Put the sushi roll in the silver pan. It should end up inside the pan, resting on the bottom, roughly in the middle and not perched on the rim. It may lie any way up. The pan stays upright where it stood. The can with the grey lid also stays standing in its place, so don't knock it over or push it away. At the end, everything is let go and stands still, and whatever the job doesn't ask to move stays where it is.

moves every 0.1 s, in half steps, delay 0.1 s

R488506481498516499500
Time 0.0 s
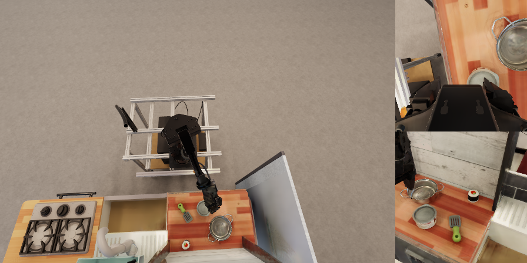C565 R516705265514598512512486598051

R475506458493532498500
R464508442491540499500
R455512436493540498500
R469506453495528497500
R470506451493528498500
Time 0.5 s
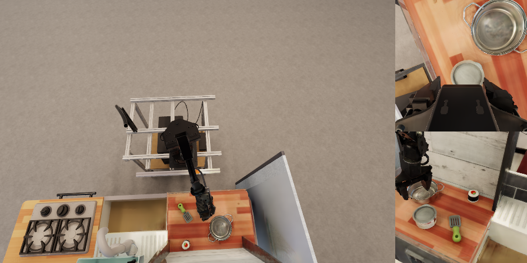C565 R509709255516599504535491593051

R465508440491534499500
R470506451495528497500
R468506451495530497500
R464508442491538497500
R472504456493526498500
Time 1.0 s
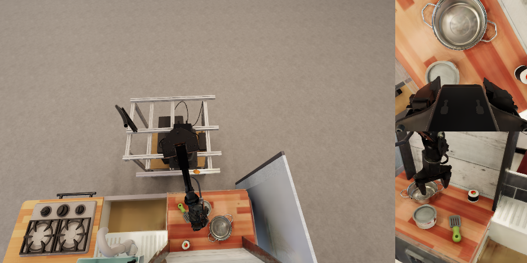C565 R502712243517598494557495582051

R471504461495526497500
R467504447493536498500
R459508441491542499500
R460508443489542497500
R464508450491540497500
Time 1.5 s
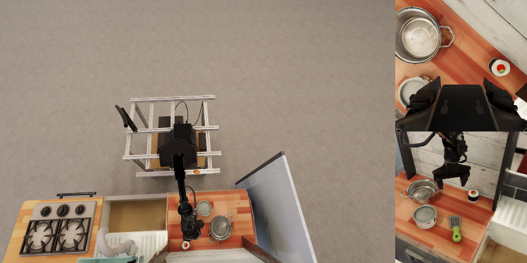C565 R495714232515598484578498562051

R467510454491540499500
R470514457491540499500
R472514464491538499500
R480508477494524500500
R484508482494522500500
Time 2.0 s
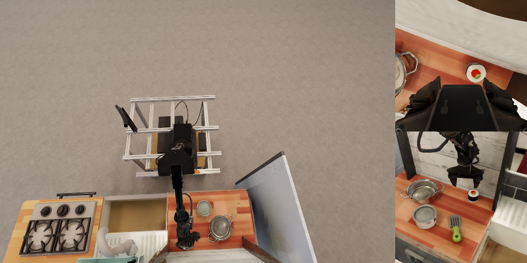C565 R490718224510596475593500536051

R483508480492528500500
R485508484494524500500
R490508486494522500500
R492508488494524500500
R492508488493524498500
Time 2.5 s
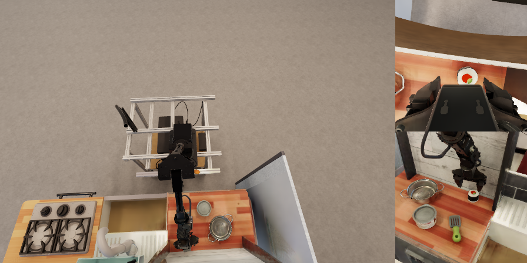C565 R488721222504595469599501516051

R493502492496516499500
R494504495498506501500
R494508495
R494506495
R496500495
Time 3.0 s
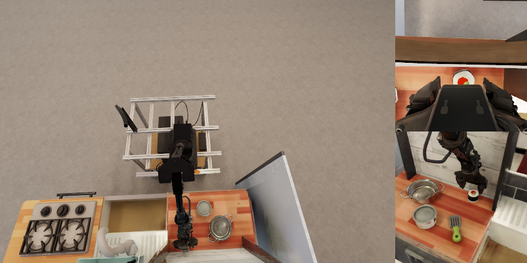C565 R487724221501595467600501507051

R496496495
R496496495
R494494494
R494496495
R498496494
R499496496
R498496499
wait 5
R494516494
R488530487
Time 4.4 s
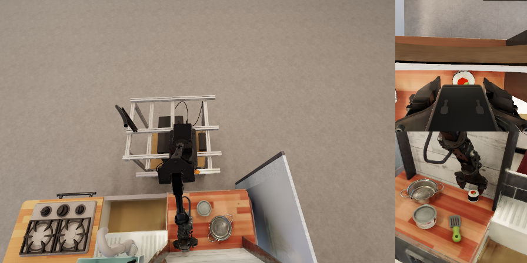C565 R487724220501594466600501507051

R489538491
R491540499
R494532502
R499528502
R498516501502500499460
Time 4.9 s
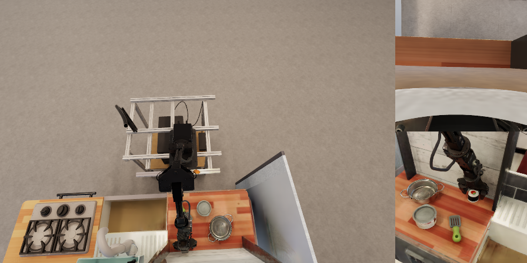C565 R486732219501594466600501507051

R496508501502500499460
R498502501500500500463
R496502501500500500477
R498502501500500500477
R496502501500500500477
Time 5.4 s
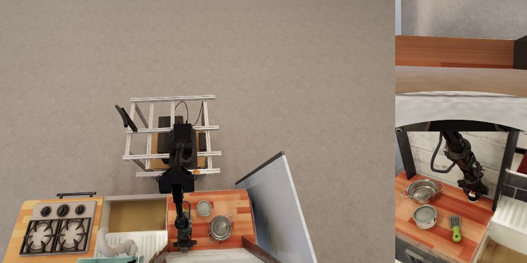C565 R486733219501594467600501508024

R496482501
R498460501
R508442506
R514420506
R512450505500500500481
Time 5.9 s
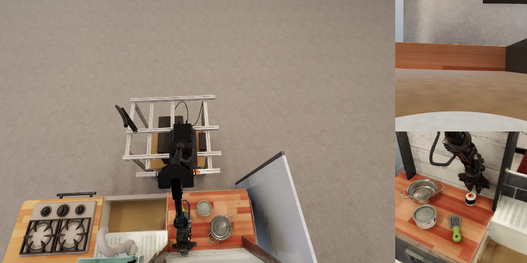C565 R486723217501594465600501506000

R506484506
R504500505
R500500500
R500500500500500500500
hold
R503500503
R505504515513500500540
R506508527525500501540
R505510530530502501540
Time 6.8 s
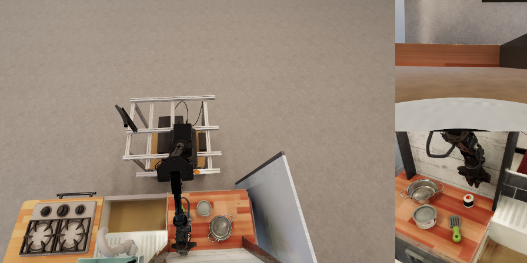C565 R486721221501596473600500505030

R505508524528502502521
R506512521530500501508
R508516520530500501500
R507518517517500501500
R506518513
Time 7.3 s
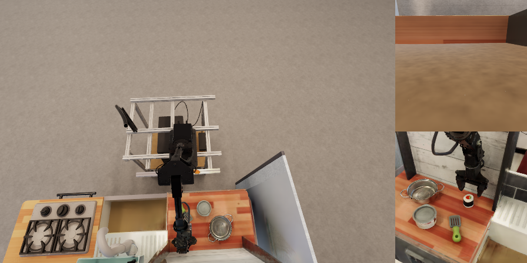C565 R486724226500600495600500503051

R507518508
R504520507
R505524503
R505526503
R505524503
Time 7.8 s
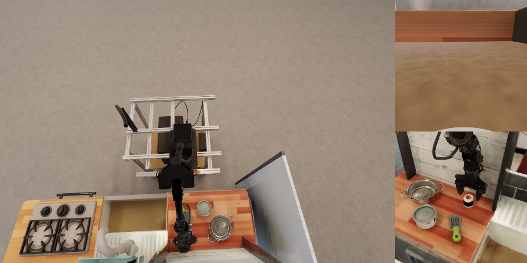C565 R486728226500600496600500504051

R505518503
R505512503
R505512503
R504516501
R505518503
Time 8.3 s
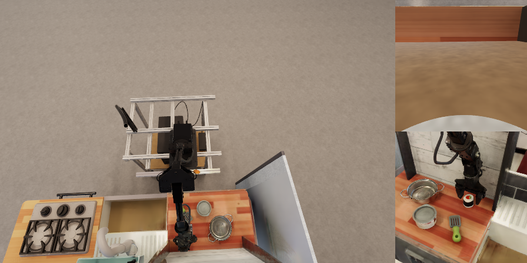C565 R486731227500600496600500504051

R505514503
R505506503
R504502501
R504502501
R504502501
R505502503
R504502501
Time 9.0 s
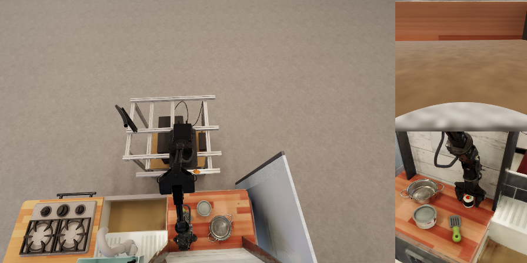C565 R486733227500600496600500504051

hold
hold
hold
hold
R500500500500500500460
R500500500500498500460
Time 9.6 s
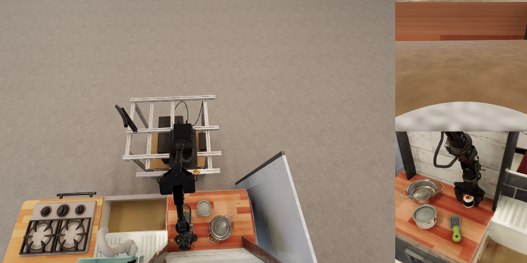C565 R487733227500600496600500504037

R500500500500500500463
R500498500498500501478
R500500500500500500478
R500500500500500500478
R501478502
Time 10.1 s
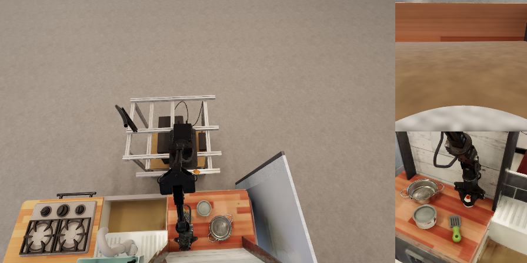C565 R487733227500600496600500504023

R501458502
R508438500
R516422504
R512450505
R503482503
R497498505
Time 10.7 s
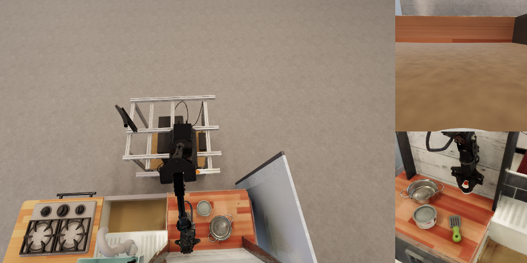C565 R489720225500600493600500505023

R497498505
R498500507
R498500507
hold
hold
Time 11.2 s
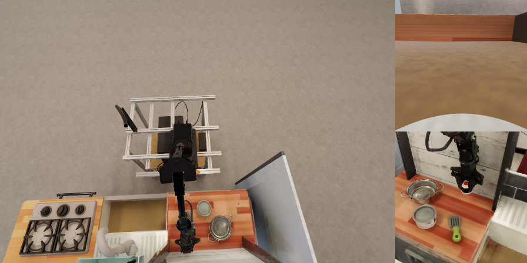C565 R489720226500600494600500505023

hold
hold
R527498506
R557498514502500499490
R557498516
R563498514
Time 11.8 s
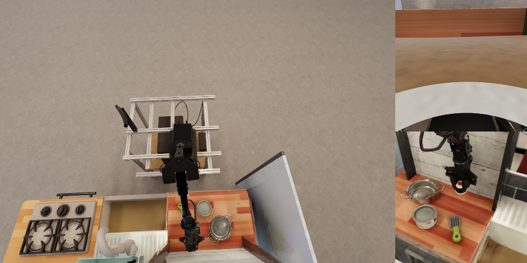C565 R495721228500600496600500503023

R567494515502498499490
R568494517
R572494516
R573494513500498500490
R557494510
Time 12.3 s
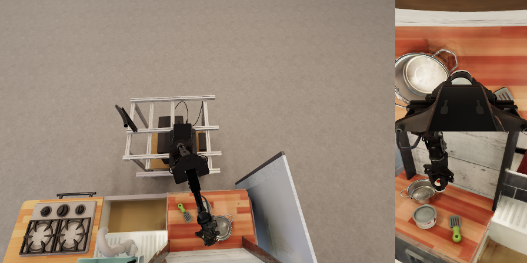C565 R511721235499600500600501503023

R559504509
R559510507499500498490
R544508506
R528522504502498499490
R518530499
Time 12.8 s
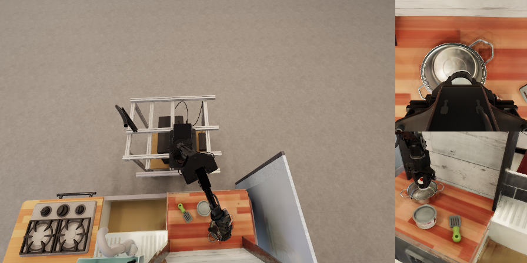C565 R522723237499600500600501504023

R518530497
R514526498
R510520493
R508518491
R508516493
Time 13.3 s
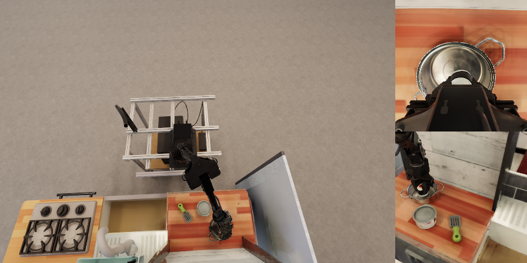C565 R522730238498600503600502504023

R508508493
R508508493
R508510491
R508514493
R508508493
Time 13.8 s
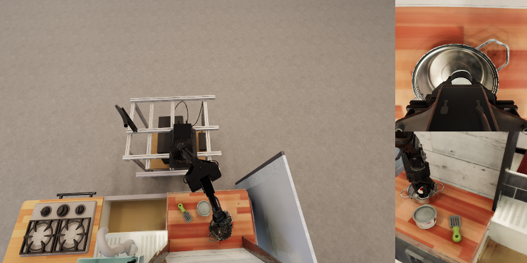C565 R522732238498600503600502504023

R508502491
R508500491
R508500491
R508500493
R508500493
R507500496
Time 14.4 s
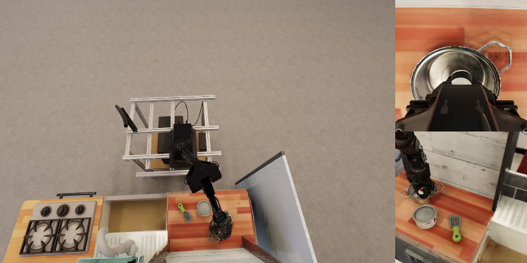C565 R523733238498600502600502505023

R505498496
hold
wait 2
R500500500502500499522
R500500500502500499522
R500500500500498500518
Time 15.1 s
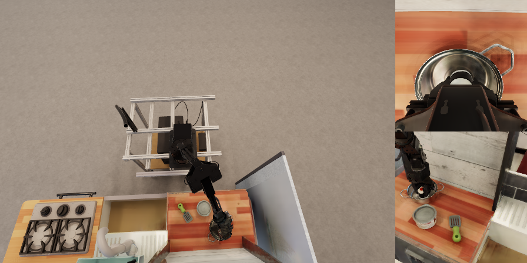C565 R524733237499600501600501504041

hold
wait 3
R500480500
R500460500
R499440498500500500508
R499424498498500501508
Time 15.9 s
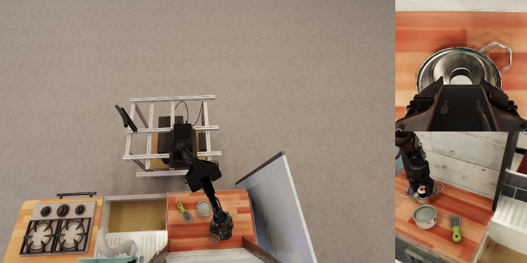C565 R524728237499600502600501504047

R499424498
R499430498
R498460499
R499482496
R499494498
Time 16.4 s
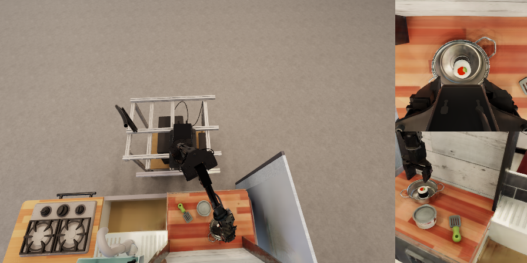C565 R524716237499600502600501504051

R499496498
R498496499
R498496499
R498496499
hold
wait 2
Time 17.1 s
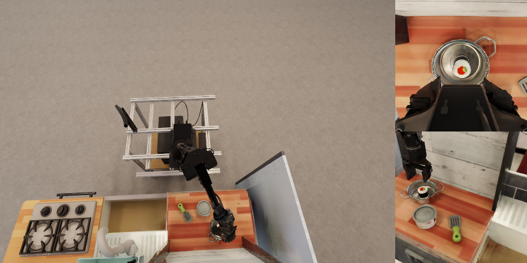C565 R524716237499600502600501504051

hold
hold
hold
hold
hold
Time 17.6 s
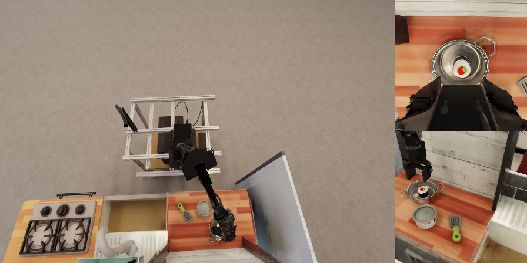C565 R524716237499600502600501504051

hold
hold
hold
hold
hold
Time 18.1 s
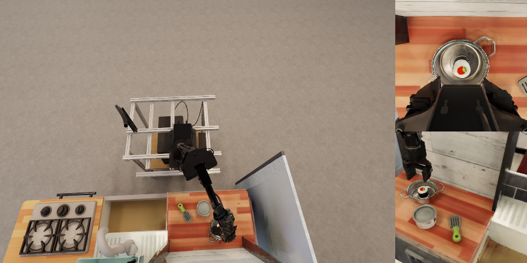C565 R524716237499600502600501504051

done
